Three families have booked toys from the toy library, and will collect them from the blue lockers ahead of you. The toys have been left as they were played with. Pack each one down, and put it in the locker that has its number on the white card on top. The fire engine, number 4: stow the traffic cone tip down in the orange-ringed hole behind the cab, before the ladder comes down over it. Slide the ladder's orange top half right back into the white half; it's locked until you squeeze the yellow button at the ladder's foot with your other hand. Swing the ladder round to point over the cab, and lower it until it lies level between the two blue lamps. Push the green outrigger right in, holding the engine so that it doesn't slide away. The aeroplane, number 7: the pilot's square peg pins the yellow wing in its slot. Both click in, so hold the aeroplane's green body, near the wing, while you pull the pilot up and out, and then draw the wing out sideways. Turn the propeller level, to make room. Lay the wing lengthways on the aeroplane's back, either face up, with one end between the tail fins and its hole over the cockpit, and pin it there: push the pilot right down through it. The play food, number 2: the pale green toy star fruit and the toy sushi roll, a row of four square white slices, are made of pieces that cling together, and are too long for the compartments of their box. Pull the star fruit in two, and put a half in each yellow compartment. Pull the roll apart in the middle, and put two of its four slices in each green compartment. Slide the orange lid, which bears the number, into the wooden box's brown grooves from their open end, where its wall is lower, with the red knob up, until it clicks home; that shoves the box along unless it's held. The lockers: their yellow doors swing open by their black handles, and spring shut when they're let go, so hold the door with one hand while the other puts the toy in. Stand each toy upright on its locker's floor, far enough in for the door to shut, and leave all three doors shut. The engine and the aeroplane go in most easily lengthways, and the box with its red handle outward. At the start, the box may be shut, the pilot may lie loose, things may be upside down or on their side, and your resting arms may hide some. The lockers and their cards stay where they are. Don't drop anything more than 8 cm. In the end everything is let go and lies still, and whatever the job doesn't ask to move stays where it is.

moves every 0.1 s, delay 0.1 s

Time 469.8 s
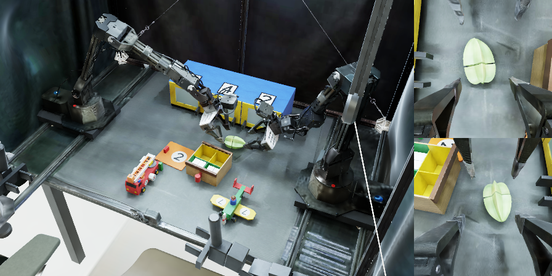C542 R535752523421556527531499595064 L519755531552583481466500406063

R495507508 L505498501
R495506507 L503499502
R495505506
R494505505
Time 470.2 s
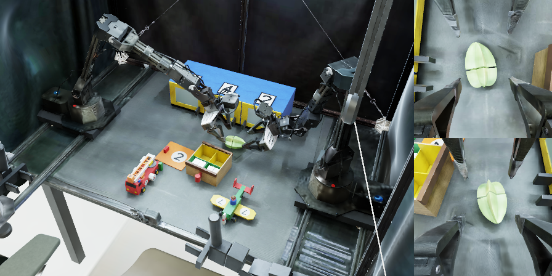C542 R534755526421555528533500594064 L520755531553583481466500406063

R494506504
R494505504
R495502504
R497500502
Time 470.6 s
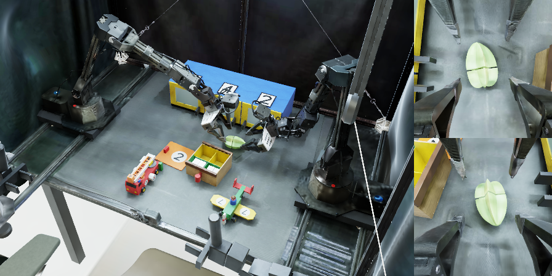C542 R533757527421555528533500594064 L520755531553583481466500406063

R498499502
R498499502
R498499501
R498498501
R498498501
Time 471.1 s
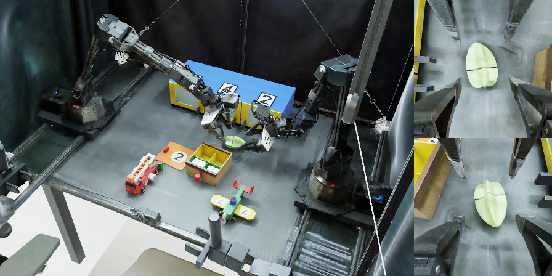C542 R532757527421554528533500594064 L520755531553583481466500406063

hold
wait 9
R497505503500498501500 L502507499500499501500
R494509505 L505512499500498501500
R493511506499497500500 L506514500499497500500
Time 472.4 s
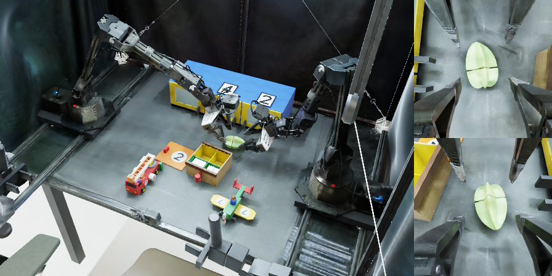C542 R531757528420554527532499595064 L520756531553583481466500406063

R494509505 L505511499499497500500
R495508504 L504509498
R496508502 L504508498
R496508501 L504508498
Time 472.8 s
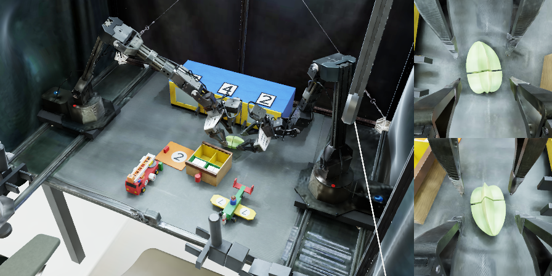C542 R529760530420554525530499595064 L522761532553583482469500405063

R496508501 L504507498
R495507501 L504507498
R496506499 L504505498
R498504500 L503502498
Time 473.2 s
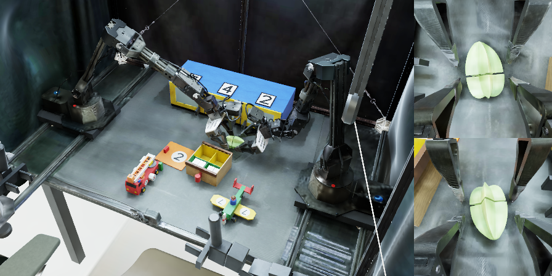C542 R527763530420554525530500595064 L523764531553583483469500405063

R500502499 L501501498
hold
hold
hold
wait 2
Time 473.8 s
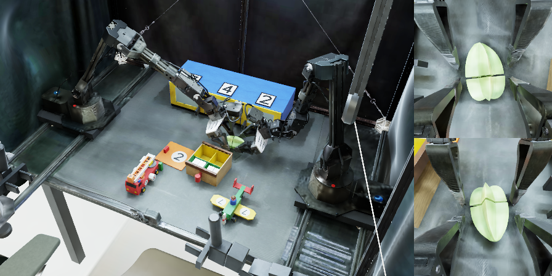C542 R527763530420554525530500595064 L523764531553583483469500405063

L501498498
hold
hold
hold
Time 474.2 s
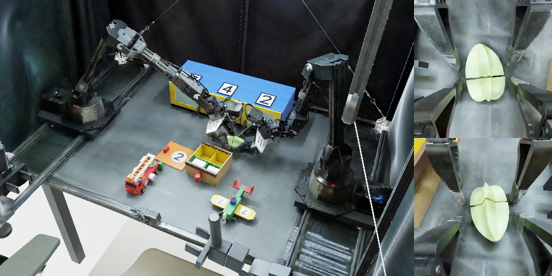C542 R527763530419554525530500596064 L524764531553583483469500405063

hold
R500501500500500500460 L499500499500500500460
R500501500500500500460 L499501499500500500460
R500500500500500500460 L499501499500501500460
R501501500500500500460 L500500500500500500460
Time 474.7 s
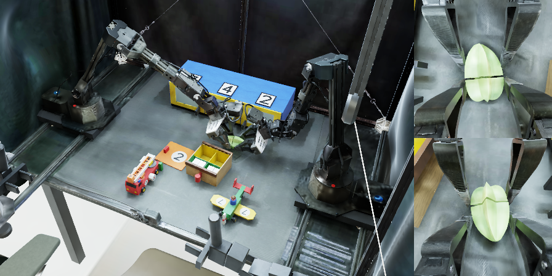C542 R527763530419554525530500596045 L524764531553583483469500405047

R500500500500500500460 L500500500500500500460
R500500500500500500460 L499501501500500500460
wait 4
R504499500 L495499501
R508498499 L491498502
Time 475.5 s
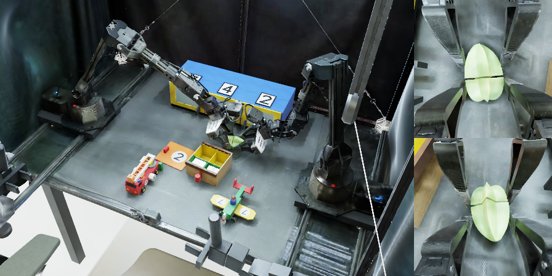C542 R527763530419554525529500596045 L524764531553583482469499405047

R510494498 L489492501
R512490498 L488489502
R509478499 L492475501
R505468499 L495464501
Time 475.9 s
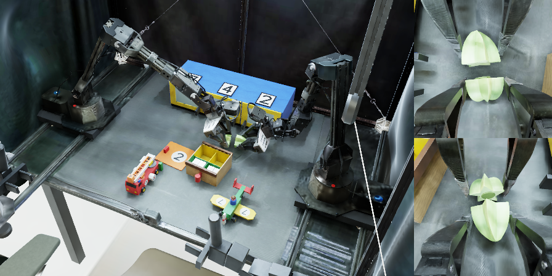C542 R529761530419554524529500596045 L521762531553583482469500405047

R503477499 L497472501
R503490499 L500483499
R503499499 L501491499
R503499500 L503490498
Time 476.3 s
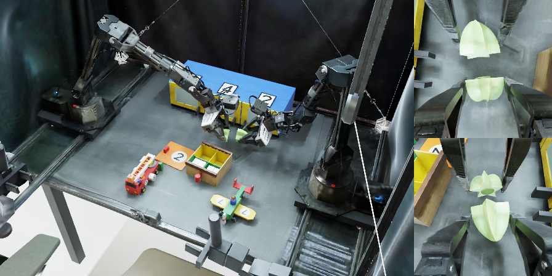C542 R530754530419554524528499596045 L519757532552584483469499405047

R503500500 L502491498
L503490498
L502492498
L502495499
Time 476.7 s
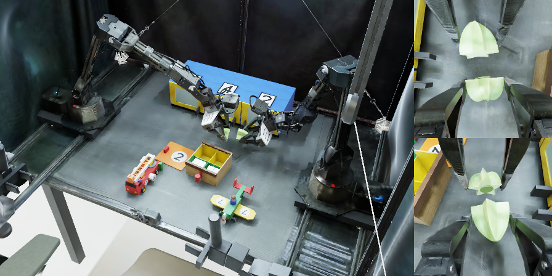C542 R530754530419554525529500596045 L520755531553583483469499405047

L501498500
hold
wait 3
R492489491506502500490 L495481493503502499490
R485479481512504500490 L489463487505504498490
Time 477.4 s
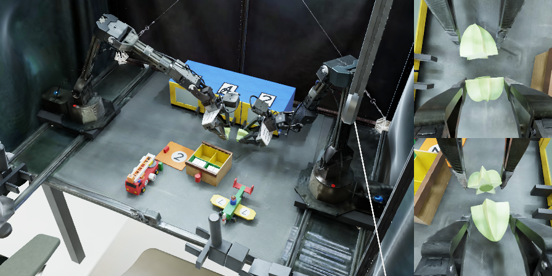C542 R531753530420553528532498595045 L520753531553583483469500405047

R480475475514503500490 L482461476508507496490
R482478476511503499490 L478470472510509496490
R490486485506503499490 L482487480508507498490
R492490488505502499490 L478501480509507499490
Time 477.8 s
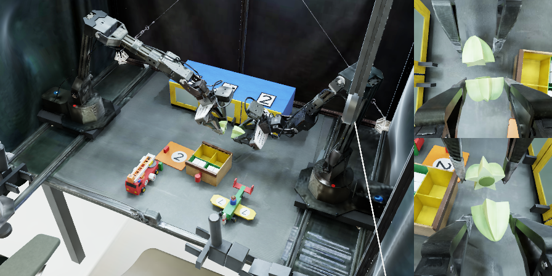C542 R525745523421549538534484593045 L515740523557581485463509408047

R492490490506503499490 L474507479511507498490
R491491489505502500490 L475508478511508498490
R490493487503502500490 L473509473512510498490
R490493488503503499490 L472511474513510497490
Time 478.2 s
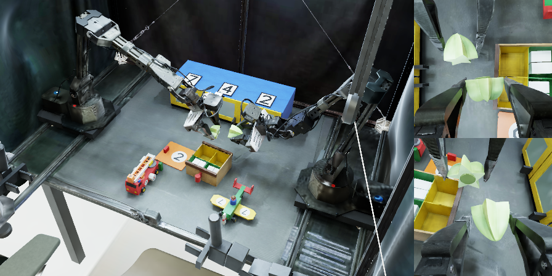C542 R522741520423546544537476590045 L509738515559580489456520413047

R491495488 L477511481510507498490
R489495487501502499490 L485520490507505500490
R488494487502502499490 L492529500505502501490
R484493484502503499490 L496527505503500502490
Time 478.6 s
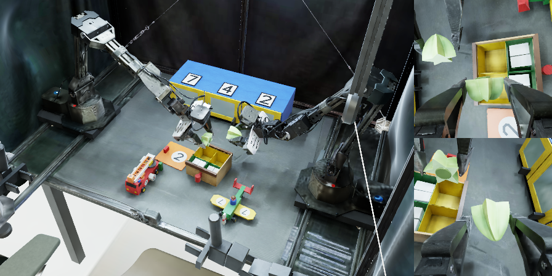C542 R521740517426547549540472587045 L503740507562578491451530418047

R480492483501504500490 L495524505503500503490
R479494482500505500490 L495518505503500503490
R478495481499506499490 L495517504503501503490
R478497481499506499490 L495517504502501503490
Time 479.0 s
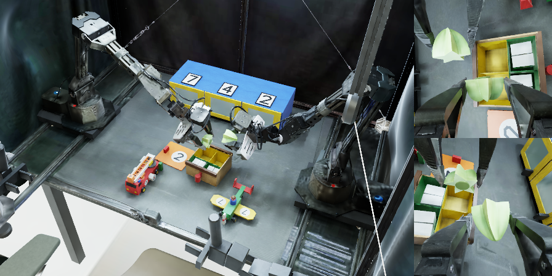C542 R517739511430548553543469585045 L503742508563577491451531418047

R480498482499505499490 L495517504503501503490
R482498484499504499490 L496513504502500503490
R486498489 L498508503
R488501493 L499504502
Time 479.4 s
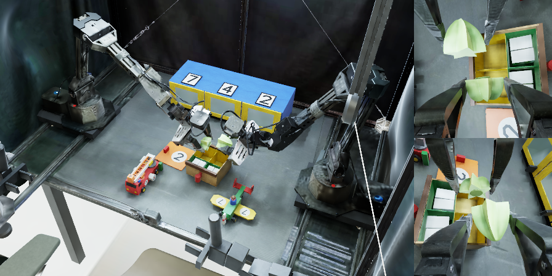C542 R513740506436551557548469582045 L502745508561579492450531419047

R490504495 L499502501
R490505495501499501490
R490504494
R491505494
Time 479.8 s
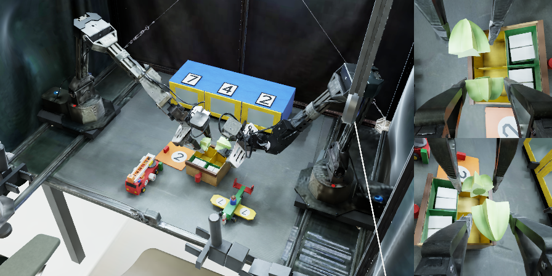C542 R512742505437551558550469581045 L501746509560580493450530419047

R490504495
R491503495
R492500495
R492498496
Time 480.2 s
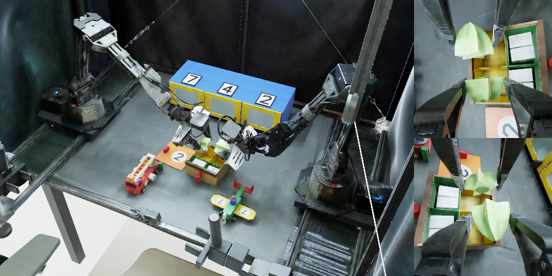C542 R511744505437551558550469581045 L501746509560580492449531419047

R493499495
R493499495
R493499495
R493497496
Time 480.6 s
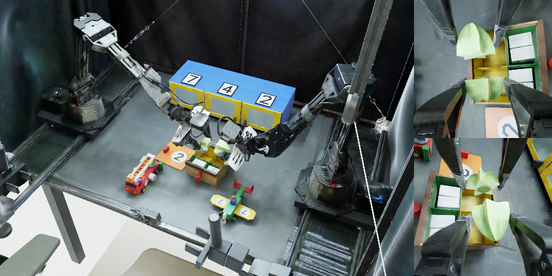C542 R511744505436551558549469581045 L501746509560580492449530419047

R495498498
R497498500
hold
hold
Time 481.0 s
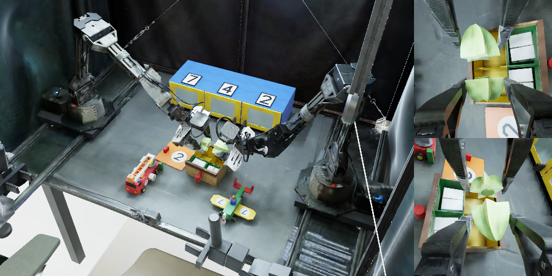C542 R510744504435550557548469582045 L501746509560580493450530419047

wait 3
R501505500 L501505501
R501509500500501499490 L501508501
R501510500 L501510501
R501507499 L501508501
R500507500 L500507501
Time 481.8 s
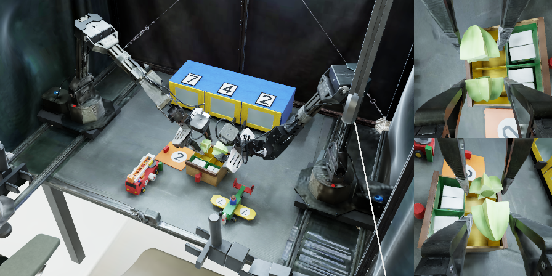C542 R510746504436551558549469581045 L501748508560580492449531420047

R501508500 L500509501
R502510501 L500508501
R502510500 L500509502
R503507500 L500505501
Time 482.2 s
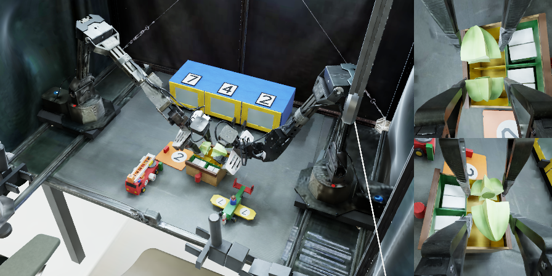C542 R509748504436550558549469582045 L501751508560580492449531420047

R503504500 L500503501
R503503500 L500502501
R504503500
R504503500
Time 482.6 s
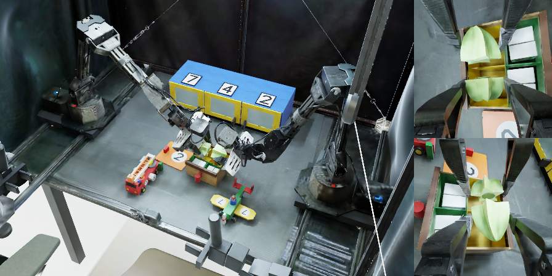C542 R509749504436550558549469581045 L501752508560580492449531420047

R503503501 L500502502
R504503500
R504502501 L501500502
R503502500
